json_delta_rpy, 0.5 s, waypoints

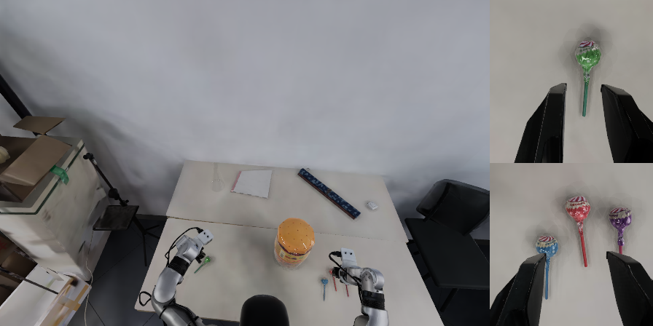R 281 -320 111, 36 -5 -93, -11 -99 1, 38. L 324 242 92, 22 -22 -95, -67 -74 2, 21. Camera -57 64 1064, 69 2 -72, 6 -100 3

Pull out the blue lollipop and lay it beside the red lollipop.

{"right": {"position": {"x": 1.2, "y": 3.7, "z": 4.9}, "rotation": {"roll": 0.3, "pitch": -1.0, "yaw": -0.3}, "grip": 0.48}, "left": {"position": {"x": 0.0, "y": 0.1, "z": -0.1}}}
